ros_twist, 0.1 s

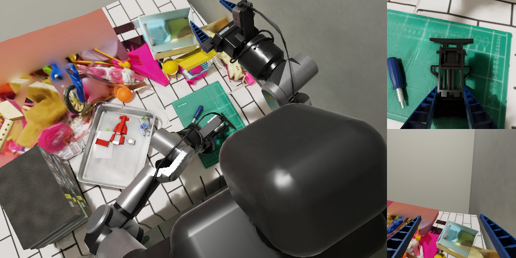R 502 -176 409, 97 21 -9, 21 -98 -1, 101. L 288 -78 23, 11 -56 -82, -98 -19 0, 42. Camera 97 95 1004, 24 -13 -96, -49 -87 0

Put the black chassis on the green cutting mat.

right_twist: {linear: {x: 0.000, y: 0.000, z: 0.000}, angular: {x: 0.00, y: 0.00, z: 0.00}}
right_gripper: {position: 0.101}
left_twist: {linear: {x: 0.001, y: -0.003, z: -0.021}, angular: {x: 0.00, y: 0.00, z: 0.00}}
left_gripper: {position: 0.000}
